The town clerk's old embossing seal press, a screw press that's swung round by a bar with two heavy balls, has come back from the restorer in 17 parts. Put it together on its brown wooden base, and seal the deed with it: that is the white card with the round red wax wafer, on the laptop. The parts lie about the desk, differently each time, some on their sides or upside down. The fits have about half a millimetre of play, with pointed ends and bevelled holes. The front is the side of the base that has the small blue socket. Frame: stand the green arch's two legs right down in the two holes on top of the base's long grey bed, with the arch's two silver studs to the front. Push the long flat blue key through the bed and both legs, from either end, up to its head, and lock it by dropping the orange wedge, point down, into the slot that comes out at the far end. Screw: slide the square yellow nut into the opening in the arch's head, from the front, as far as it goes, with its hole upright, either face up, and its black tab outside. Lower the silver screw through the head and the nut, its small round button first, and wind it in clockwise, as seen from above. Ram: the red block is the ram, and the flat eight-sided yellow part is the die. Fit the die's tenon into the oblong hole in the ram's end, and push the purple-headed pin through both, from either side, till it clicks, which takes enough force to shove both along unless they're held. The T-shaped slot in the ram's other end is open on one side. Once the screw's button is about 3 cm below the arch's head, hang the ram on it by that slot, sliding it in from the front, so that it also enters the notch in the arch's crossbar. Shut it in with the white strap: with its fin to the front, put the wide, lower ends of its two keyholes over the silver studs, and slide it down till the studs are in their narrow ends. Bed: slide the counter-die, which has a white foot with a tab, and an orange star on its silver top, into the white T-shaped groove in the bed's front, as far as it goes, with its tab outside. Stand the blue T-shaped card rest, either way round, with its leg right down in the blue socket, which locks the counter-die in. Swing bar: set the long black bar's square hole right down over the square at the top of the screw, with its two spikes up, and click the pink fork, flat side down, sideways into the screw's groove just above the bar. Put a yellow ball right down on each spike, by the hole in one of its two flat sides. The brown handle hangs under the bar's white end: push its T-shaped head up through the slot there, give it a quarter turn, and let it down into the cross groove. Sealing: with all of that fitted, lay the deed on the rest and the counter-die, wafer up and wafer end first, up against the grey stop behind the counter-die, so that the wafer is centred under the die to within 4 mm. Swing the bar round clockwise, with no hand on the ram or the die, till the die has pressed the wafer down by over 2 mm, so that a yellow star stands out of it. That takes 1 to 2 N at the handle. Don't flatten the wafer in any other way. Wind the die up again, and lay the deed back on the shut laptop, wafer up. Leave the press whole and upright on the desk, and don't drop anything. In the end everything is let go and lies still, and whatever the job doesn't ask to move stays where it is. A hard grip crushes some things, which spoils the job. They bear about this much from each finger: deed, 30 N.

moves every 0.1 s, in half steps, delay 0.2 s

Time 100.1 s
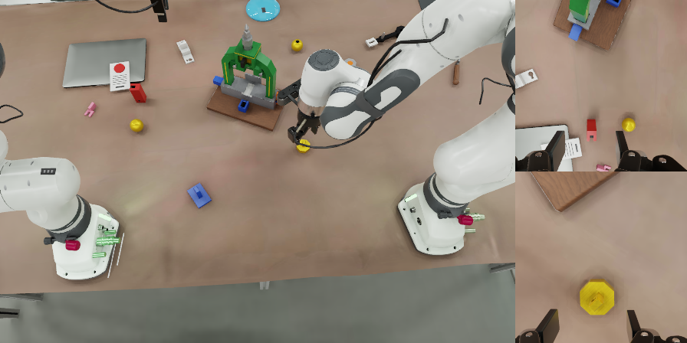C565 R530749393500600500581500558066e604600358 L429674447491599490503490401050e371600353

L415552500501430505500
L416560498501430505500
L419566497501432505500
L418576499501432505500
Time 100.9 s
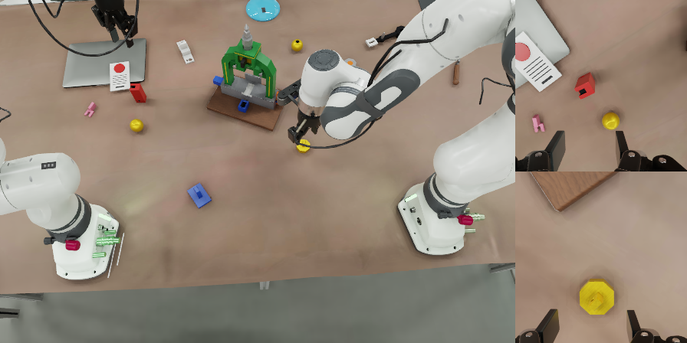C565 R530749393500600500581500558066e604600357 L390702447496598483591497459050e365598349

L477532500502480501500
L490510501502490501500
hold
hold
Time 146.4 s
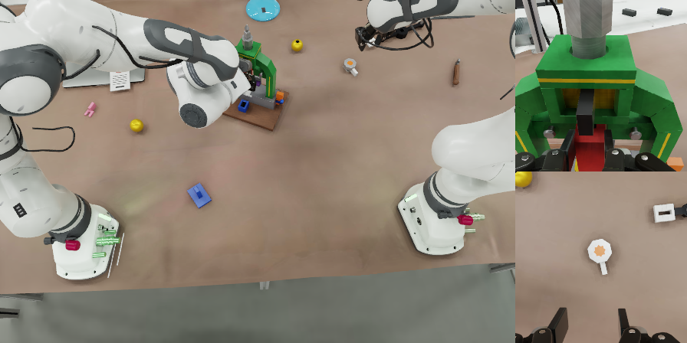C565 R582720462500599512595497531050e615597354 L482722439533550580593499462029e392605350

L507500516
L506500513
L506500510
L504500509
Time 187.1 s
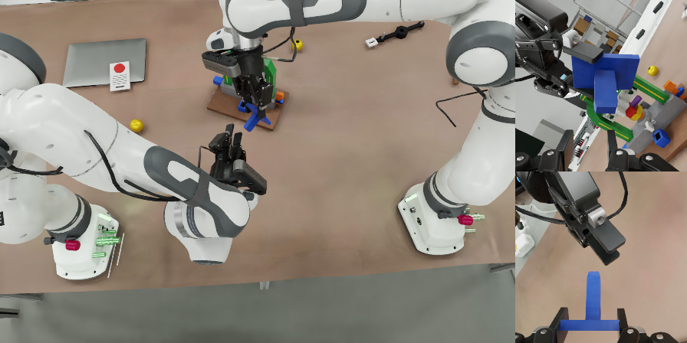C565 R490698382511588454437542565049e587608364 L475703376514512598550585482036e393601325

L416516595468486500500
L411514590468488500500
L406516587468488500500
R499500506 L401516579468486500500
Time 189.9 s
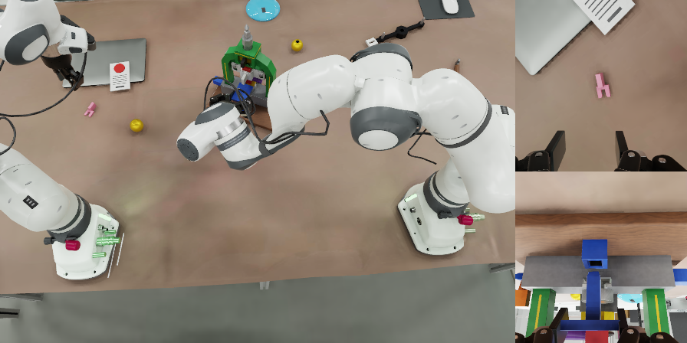C565 R478740429533548581407500538049e552640354 L347719426477597507580523445050e340597319

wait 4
R499504502
R501506503
R501512503499502502490
R501516503
R499514502
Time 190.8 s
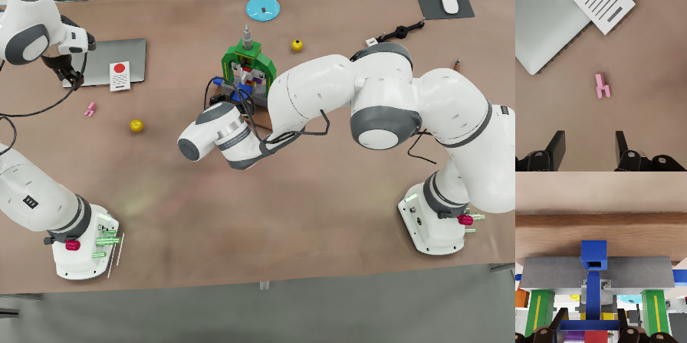C565 R478741429533548581407500538048e552640355 L347719426477597507581523445050e340597319

R497512501
R497512501
R500512500
R499514502
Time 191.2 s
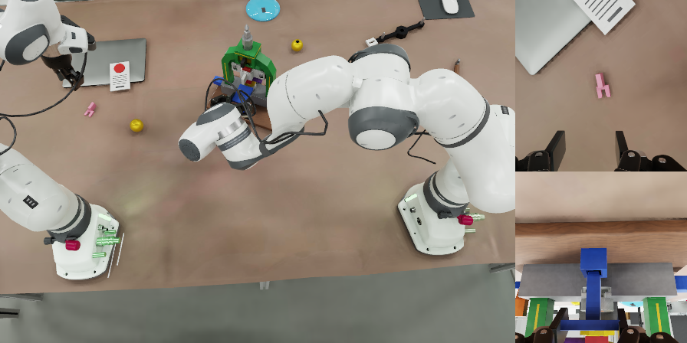C565 R478744430533549581408500538048e552642355 L347719426477597507581523445050e340597319

R499512502498500499490
R499512502
R500514500
R500514500497502501490
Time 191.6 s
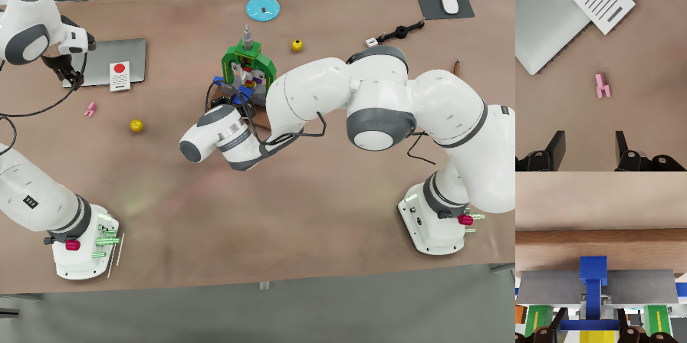C565 R478746430533549581407500538048e551643355 L347719426477597507581523445050e340597319

R500514500
R499510502
R500510500
R500508500
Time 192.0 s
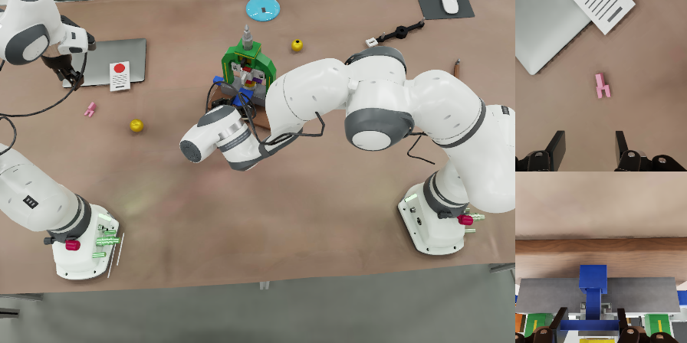C565 R478748430533550580408500538048e551644356 L347719426477597507581523445050e340597319

R500504500
R500504500
R500504500
R500504500
R500504500
R500504500
R500504500
R500502500500500500514
R500500500500500500510
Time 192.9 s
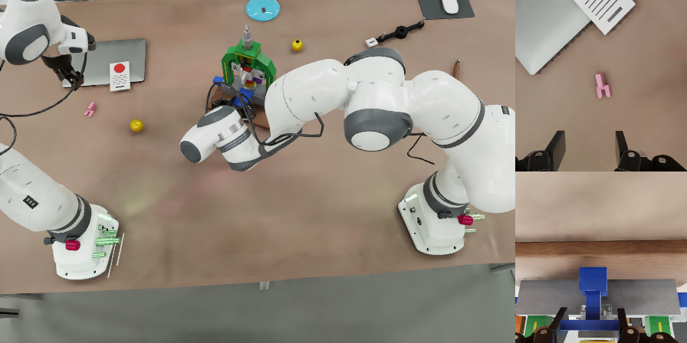C565 R478749430533550580408500539048e550645356 L347719426477597507580523445050e340597319

R498496496500500500510
R494492490
R488482477
R488474465
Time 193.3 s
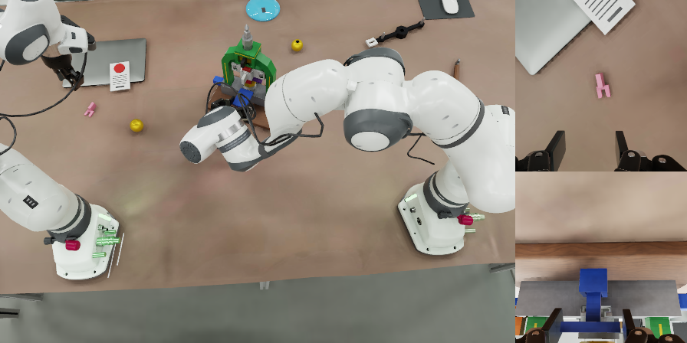C565 R478749429533550580408500539059e550645356 L347719426477597507580523445050e340597319

R493466459500502500500
R502464457499504502500
R530464464496510507500
R554462471496514511500
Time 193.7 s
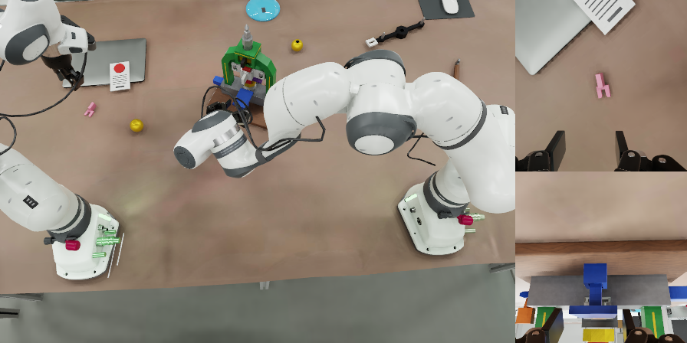C565 R476745423533550580408500539059e550644353 L347719426477597507580523445050e340597319

R590462487494520515510
R610466497491524520510
R626474513490526522507
R627476520490526522500
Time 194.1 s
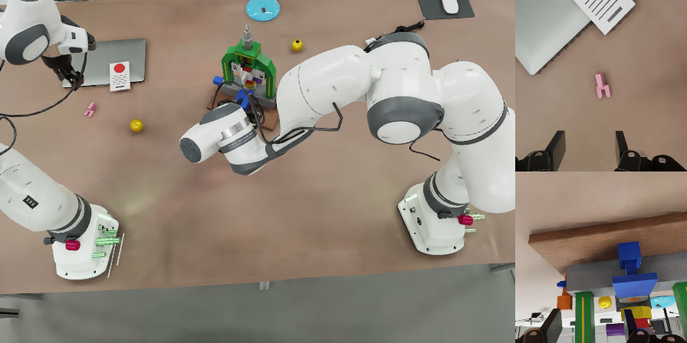C565 R489737418539556573414493551065e559630353 L347719426477597507580523445050e340597319

R627482527490528522500
R624484532490528522500
R622486540490526522500
R620490544490526522500
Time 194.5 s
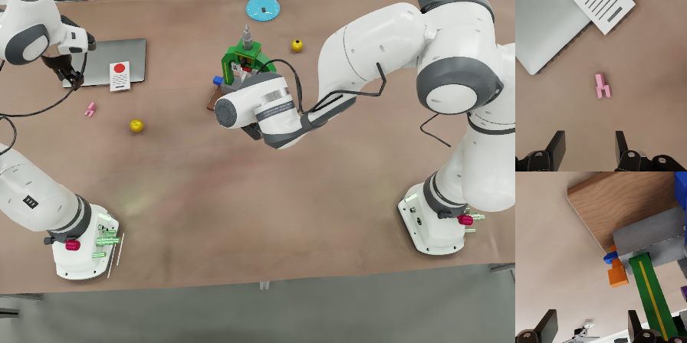C565 R515732423543568560429484569069e577613356 L347719426477597507580523445050e340597319

R617492549490526522500
R615494552490526522500
R612496558490524522500
R610498561490524522500
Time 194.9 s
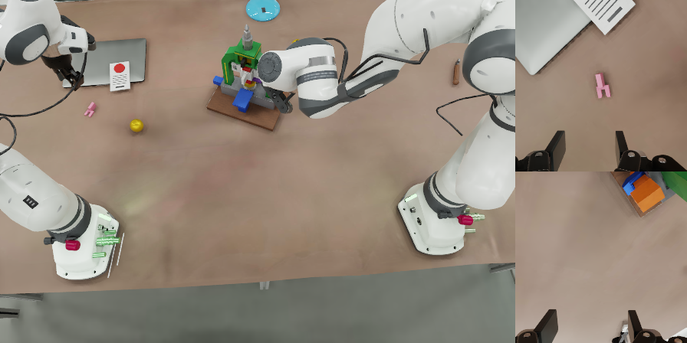C565 R541730434542578546449479583069e594603357 L347719426477597507580523445050e340597319

R605502565491524520500
R603504569491524520500
R600506571491524520500
R599504573491522520500
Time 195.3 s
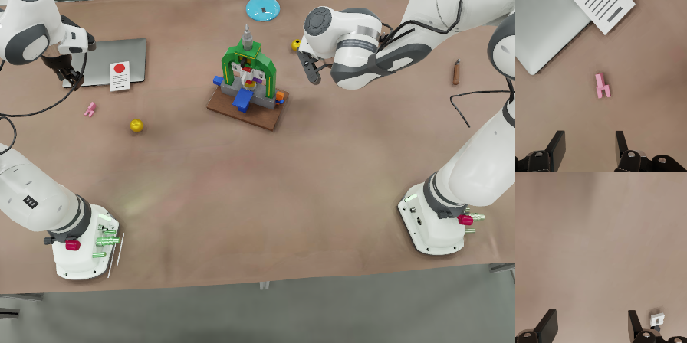C565 R564730448537587532470479593069e606600359 L347719426477597507580523445050e340597319

R595506575492522518500
R590510580492522518500
R586514587492522518500
R587514589492522518500
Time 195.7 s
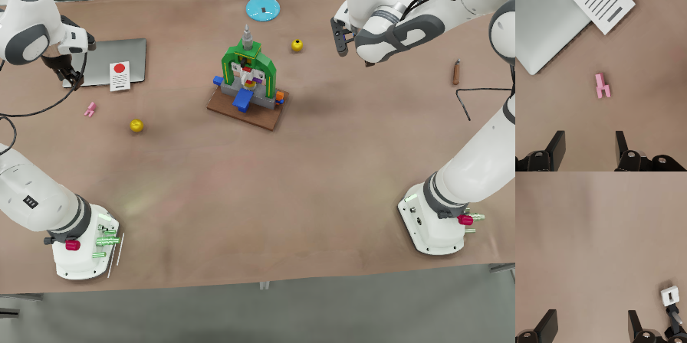C565 R584731462530593522488481597069e610600363 L347719426477597507580523445050e340597319

R584514590492520518500
R582514591492520518500
R578516593492520518500
R573518597491518516500
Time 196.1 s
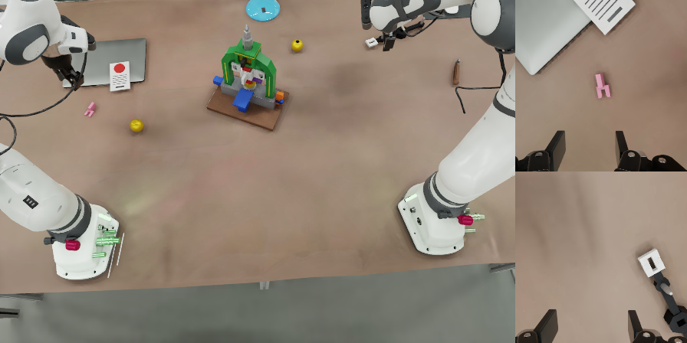C565 R606735483519597512510486599069e611606377 L347719426477597507580523445050e340597319

R568520602491516516500
R566522602491518516500
R559524594494516515500
R552528585495512513500
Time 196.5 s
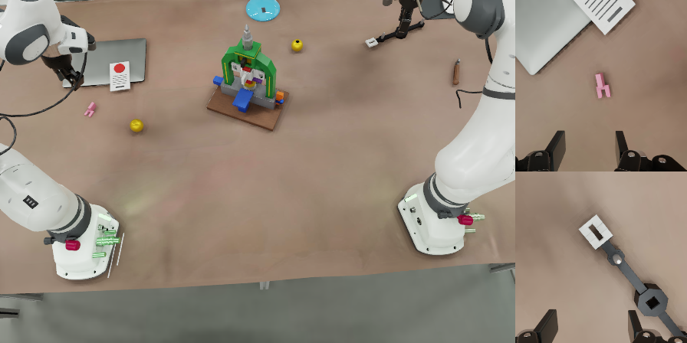C565 R623739503509600504526493596069e614618394 L347719426477597507580523445050e340597319

R534532561495508509500
R521532544496506507500
R504522521
R499514509
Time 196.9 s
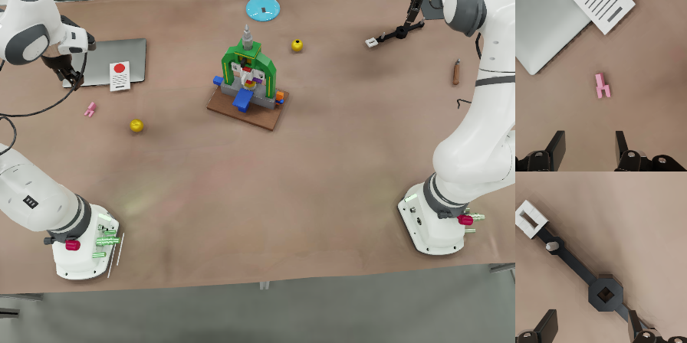C565 R634745518502600501534499594069e620632407 L347719426477597507580523445050e340597319

hold
hold
hold
hold
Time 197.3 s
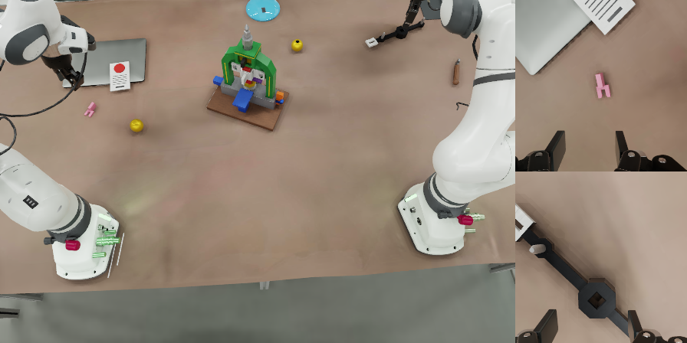C565 R634749520500600500536500593069e621637410 L347719426477597507580523445050e340597319

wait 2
R500506500
R500512500
R500530500
R499544502
R500548504
R500544504
R500534504
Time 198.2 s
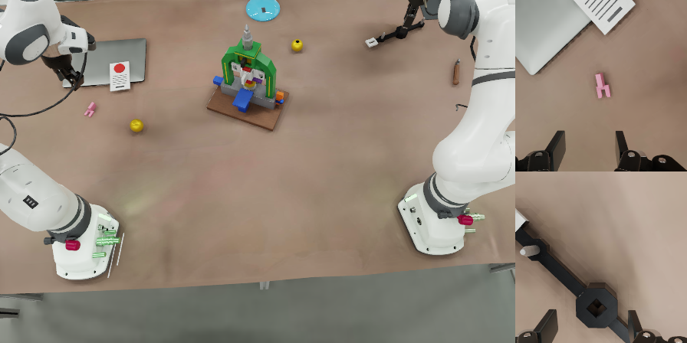C565 R634755520500600500536500593069e621639412 L347719426477597507580523445050e340597319

R499532502
R499522502
R499514502
R501504503500500500460
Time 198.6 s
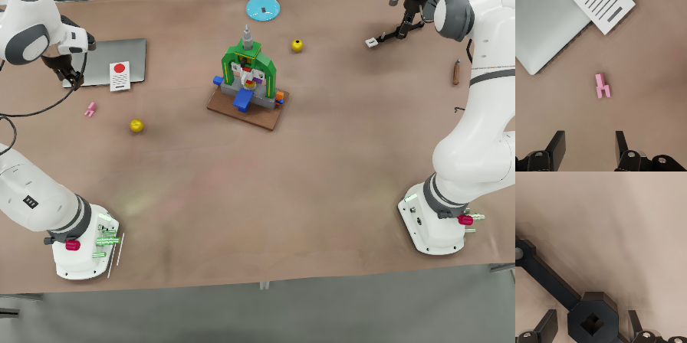C565 R634763521500600500536500593069e621644414 L347719426477597507580523445050e340597319

R501502503500500500460
R500502500500500500460
R498502499500500500460
R500500500500500500460
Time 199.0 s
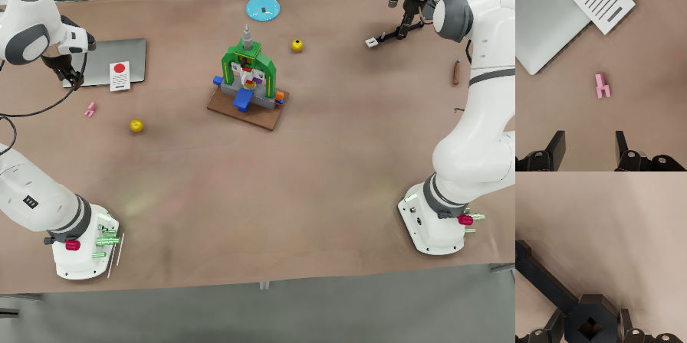C565 R634765521500600500536500593051e622645414 L347719426477597507580523445050e340597319

R500500500500500500460
R500494500500500500460
R500486500
R498468499
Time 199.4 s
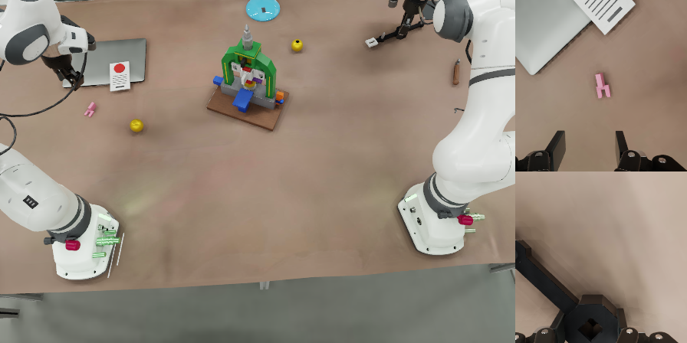C565 R634765521500600500536500593047e622645414 L347719426477597507580523445050e340597319

R496454495
R480442486500492500490
R465438480499486497490
R438436467499478497490
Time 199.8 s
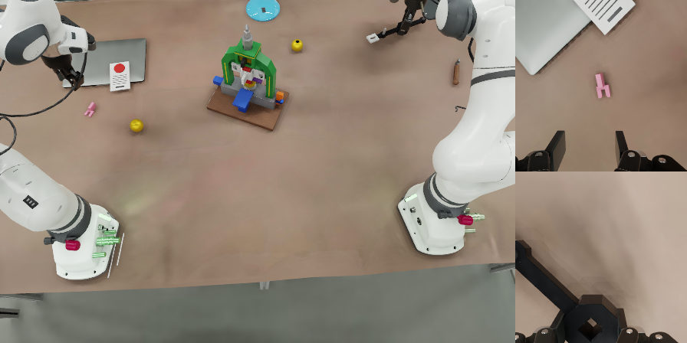C565 R633758521500600500534500594047e621641412 L347719426477597507580523445050e340597319

R421436457500472500490
R405436448500466500490
R404436447501464498490
R397438446501462498490
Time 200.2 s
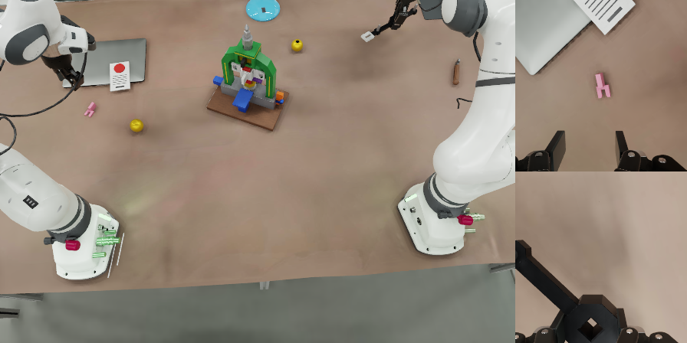C565 R619745514500600500516500599047e617629405 L347719426477597507580523445050e340597319

R397438446500462500490
R402436446500464500490
R402436446501464498490
R400438445501462498490
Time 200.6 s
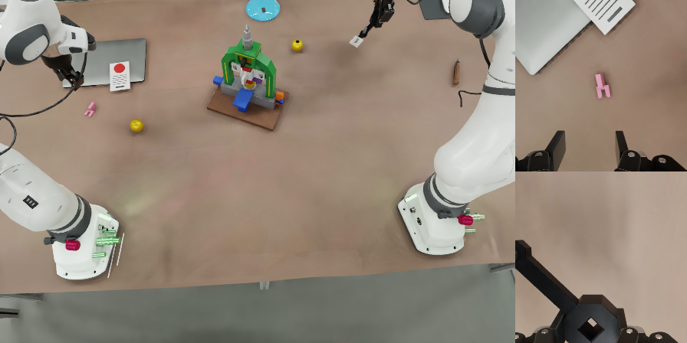C565 R596732503500600500487500599047e612618394 L347719426477597507580523445050e340597319

R399438447498462499490
R400438449498464499490
R402436450501464498490
R398438448501462498490
